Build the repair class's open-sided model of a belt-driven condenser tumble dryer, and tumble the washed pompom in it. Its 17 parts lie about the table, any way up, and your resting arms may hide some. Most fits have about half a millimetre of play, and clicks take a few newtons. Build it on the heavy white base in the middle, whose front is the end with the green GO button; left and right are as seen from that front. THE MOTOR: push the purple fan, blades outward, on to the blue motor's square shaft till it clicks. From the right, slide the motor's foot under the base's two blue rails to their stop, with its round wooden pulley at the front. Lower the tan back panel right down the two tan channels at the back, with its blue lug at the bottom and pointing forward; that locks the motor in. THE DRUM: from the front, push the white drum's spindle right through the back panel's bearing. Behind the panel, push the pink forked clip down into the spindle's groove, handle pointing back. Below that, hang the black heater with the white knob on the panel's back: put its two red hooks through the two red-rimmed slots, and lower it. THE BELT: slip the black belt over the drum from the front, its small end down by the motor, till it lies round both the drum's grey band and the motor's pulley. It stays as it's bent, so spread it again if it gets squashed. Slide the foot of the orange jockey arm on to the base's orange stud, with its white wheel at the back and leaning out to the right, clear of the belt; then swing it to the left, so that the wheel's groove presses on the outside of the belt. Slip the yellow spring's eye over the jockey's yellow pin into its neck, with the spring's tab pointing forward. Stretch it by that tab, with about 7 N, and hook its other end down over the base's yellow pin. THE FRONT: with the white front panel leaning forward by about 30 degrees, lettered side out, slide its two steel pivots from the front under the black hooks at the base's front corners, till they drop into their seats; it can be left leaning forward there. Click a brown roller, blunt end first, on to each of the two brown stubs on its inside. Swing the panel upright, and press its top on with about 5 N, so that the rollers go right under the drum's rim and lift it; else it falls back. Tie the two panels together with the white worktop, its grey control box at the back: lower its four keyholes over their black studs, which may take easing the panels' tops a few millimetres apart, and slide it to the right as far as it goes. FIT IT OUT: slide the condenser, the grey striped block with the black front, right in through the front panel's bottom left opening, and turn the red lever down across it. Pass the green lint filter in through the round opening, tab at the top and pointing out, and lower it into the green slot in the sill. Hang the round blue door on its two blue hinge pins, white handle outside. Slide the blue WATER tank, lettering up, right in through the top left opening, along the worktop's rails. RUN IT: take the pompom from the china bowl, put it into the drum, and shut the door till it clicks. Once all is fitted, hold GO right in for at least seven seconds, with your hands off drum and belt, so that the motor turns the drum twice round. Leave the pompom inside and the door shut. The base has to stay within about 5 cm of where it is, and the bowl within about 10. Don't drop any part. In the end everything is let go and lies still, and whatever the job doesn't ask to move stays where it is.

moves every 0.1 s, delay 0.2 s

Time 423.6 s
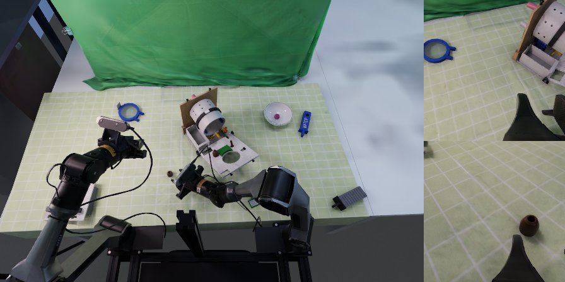C561 R464729334428551548556500583043 L441669340526568569595496468028

R488503509
R488502509
R488502510
R490501510
R492500510
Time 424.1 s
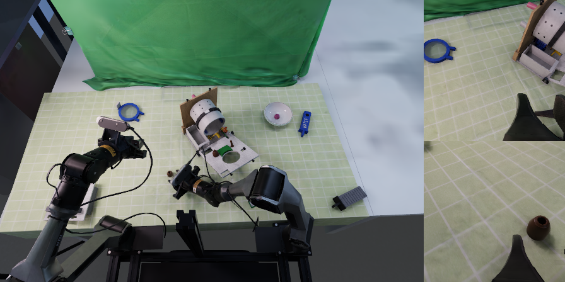C561 R459733336428551547554499584043 L441669340526568569595496468028

R492500509
R492500509
R492500510
R494499509
R496499507
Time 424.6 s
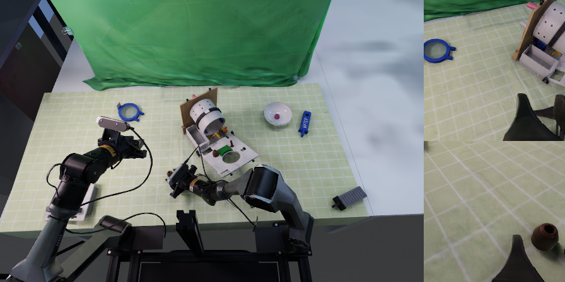C561 R456735338428550547555499584043 L441669340526568569595496468028

R498498505
R499498505
R499498504
R499498504
R499498504
R500499502
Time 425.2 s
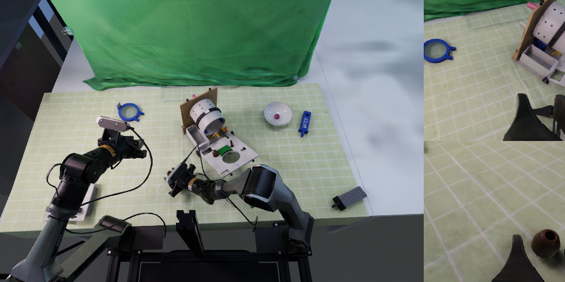C561 R455734339428550548555499584043 L441669340526568569595496468028

hold
hold
hold
hold
R500500500501500500468
R500500500501500500468
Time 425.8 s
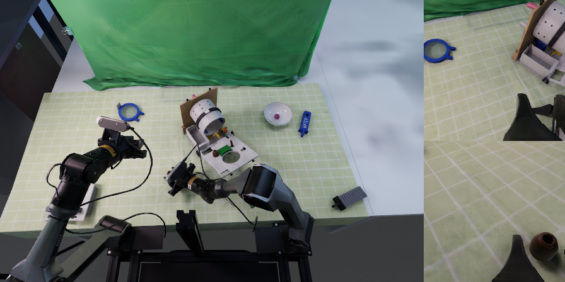C561 R455734339428550548555499583043 L441669340526568569595496468028

R500500500501500500482
R500500500500500500491
R500500500500500500491
R500500500500500500491
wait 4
R500496500
R500493499
R500485499
R500477499
R500467500
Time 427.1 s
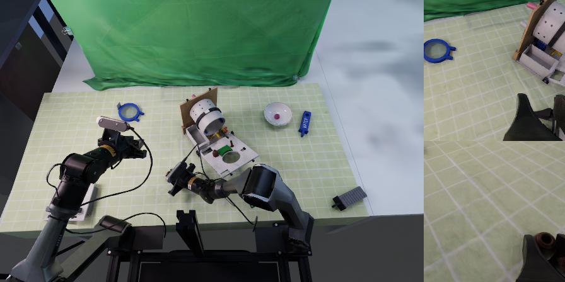C561 R456734339428551548555499583023 L441669340526568569595496468028

R500460502501500500490
R504451510500500498490
R507443518499500497490
R511440526497499497490
R514440529495497497490
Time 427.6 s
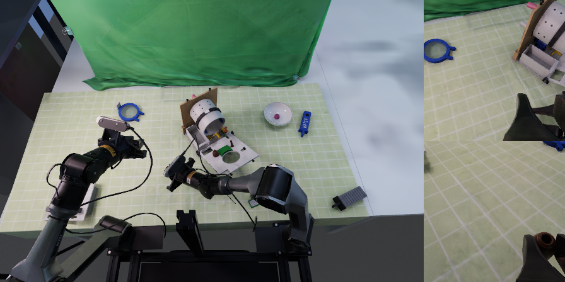C561 R456719342429552548555499583023 L441669340526568569595496468028

R519444530496495498490
R524447530498494498490
R527447527501492501490
R528445525503490504490
R531445521504489503490
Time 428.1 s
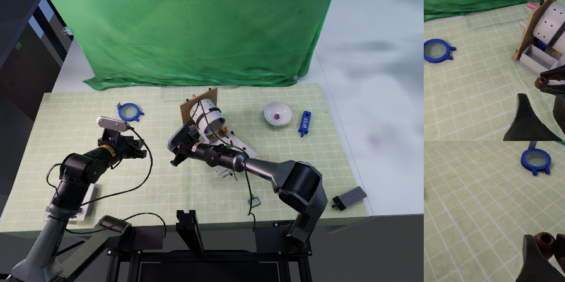C561 R464697356429556543552501585023 L441669340526568569595496468028

R535447519505489502490
R542452516504489498490
R547457514505489496490
R547468509503490494490
R545478505502490493490
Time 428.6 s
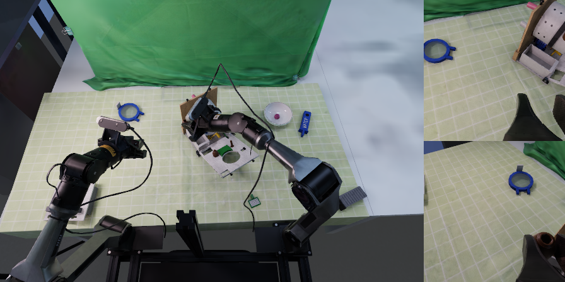C561 R479677367423553536542499591023 L441669340526568569595496468028

R541484502501491493490
R540495502498491493490
R540503502496492493490
R539509502494493492490
R533523502491493492490
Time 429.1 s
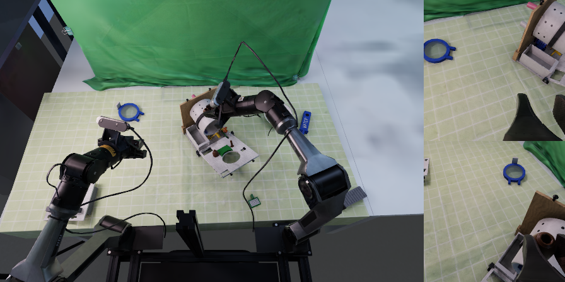C561 R497672371424559528532497595023 L441669340526568569595496468028

R528532502488494493490
R524537502487494494490
R519540501486495495490
R516541499486496496490
R513540498486496497490
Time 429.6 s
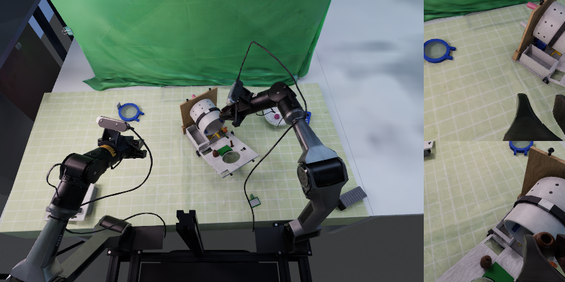C561 R509684374428568514527509596023 L441669340526568569595496468028

R511542496487497497490
R509542493487497498490
R508539492488497498490
R505527492491498499490
R504521491493498500490
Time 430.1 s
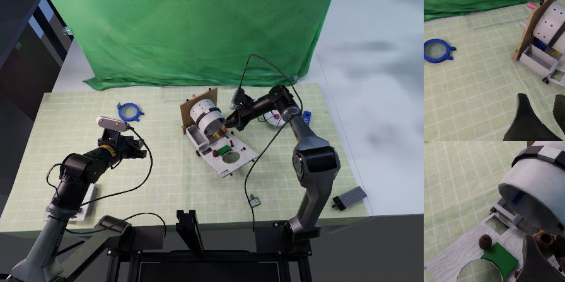C561 R513700375431572502526523594023 L441669340526568569595496468028

R503519490495498500490
R503519491495498500490
R502516493496499500490
R502513494
R502511495
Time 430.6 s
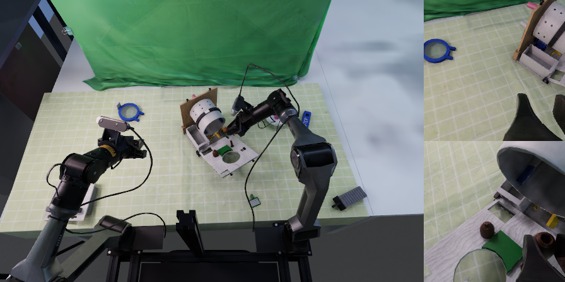C561 R514708372432573496525529592023 L441669340526568569595496468028

R503510495
R503509494
R502509494
R502508494
R501505496
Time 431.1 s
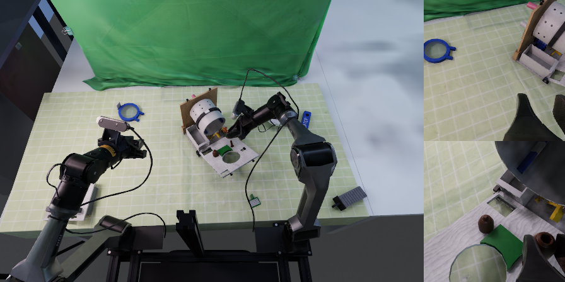C561 R515712371432573495525529592023 L441669340526568569595496468028

R500503496
R500501497
R500501497
R500501497
R500501497
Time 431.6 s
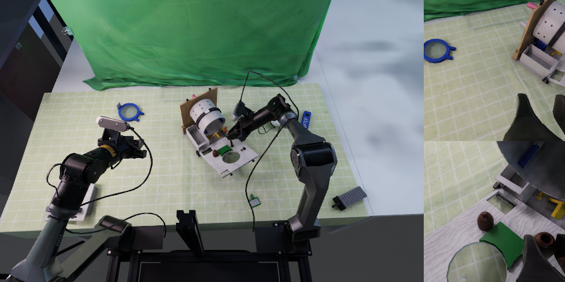C561 R516713371432573496525529592023 L441669340526568569595496468028

R500501497
R500500497
R500500498
hold
hold
R501499498500500503490
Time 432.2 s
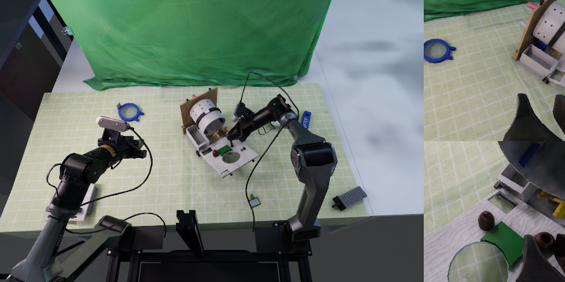C561 R516713370432573495525530592023 L441669340526568569595496468028

R502499496500501506490
R502501496500501505490
R502503497
hold
hold
hold
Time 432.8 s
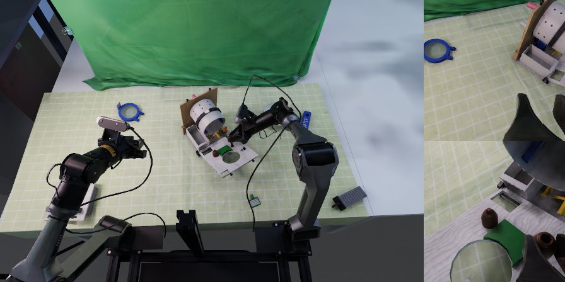C561 R516714369428569495525532591023 L441669340526568569595496468028

hold
hold
hold
hold
hold
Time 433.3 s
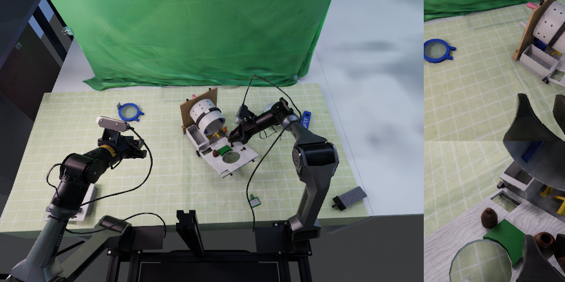C561 R517714369428569495525532591023 L441669340526568569595496468028

R499495501
R497492502501499500490
R498496501
R500500501
R500500500
R500500500
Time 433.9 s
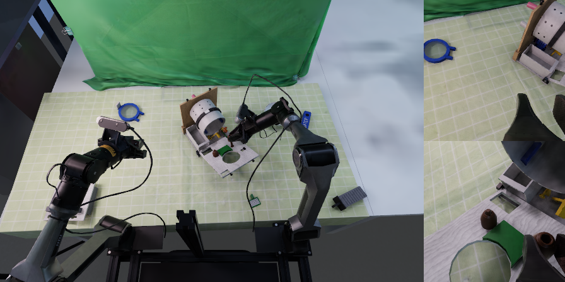C561 R517714369428569496525531592023 L441669340526568569595496468028

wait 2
R500500499
R500501499
R500502499
R500504498
R501505498
R501507497
R501508497
R502508498
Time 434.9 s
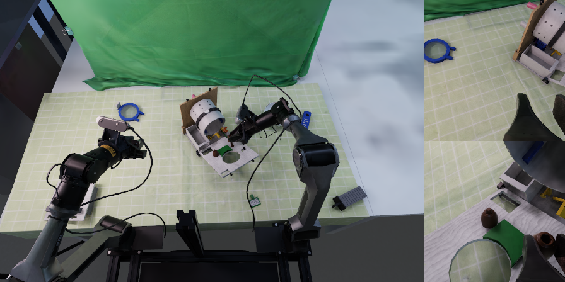C561 R517714369428569495523530592023 L441669340526568569595496468028

R502507499
R502506498
R501505498
R501505498
R501505498
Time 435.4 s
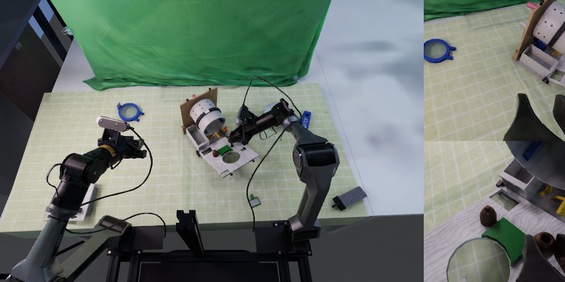C561 R517715369428569496524529593023 L441669340526568569595496468028

R500505498
R500504498
R501504498
R501503498
R500503498
R500503498
R500502498
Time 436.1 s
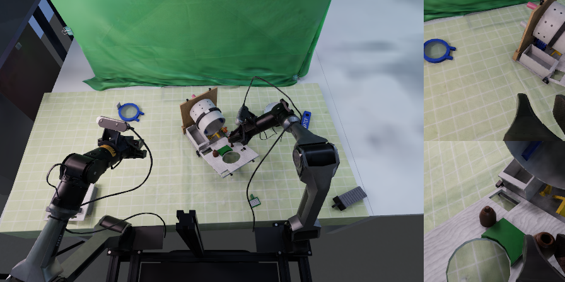C561 R517715369427569497524530592023 L441669340526568569595496468028

R500502498
R500502499
R500502499
R500502499
hold
R499497500
R499496501
R499496501
R500497500
R500499499
R501500498
R501501497
R500502497501499500490
R498502497
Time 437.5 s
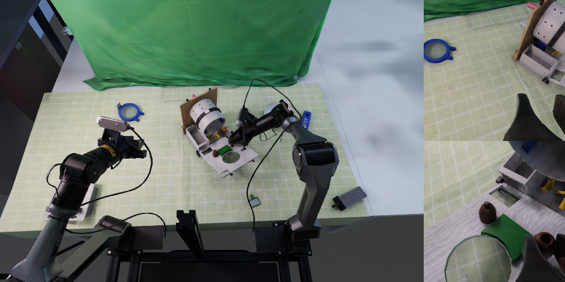C561 R517717368428569496525531592023 L441669340526568569595496468028

R499502498
R500503500
R502502500
R503502499
R502503497
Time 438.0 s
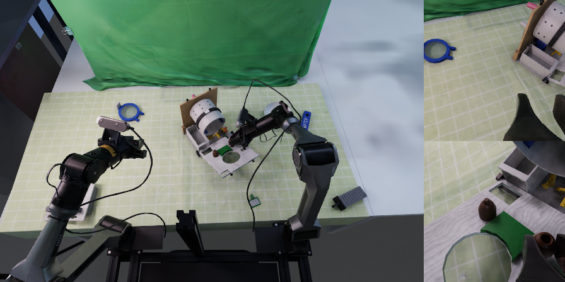C561 R518718368428570496524531592023 L441669340526568569595496468028

R502504495
R500505495
R498505496
R499505496
R500506496
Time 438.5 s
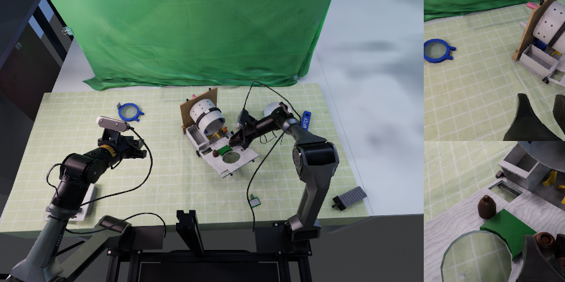C561 R518720367428570496524530592023 L441669340526568569595496468028

R502507496
R502508496
R503510495
R503512495
R503511495
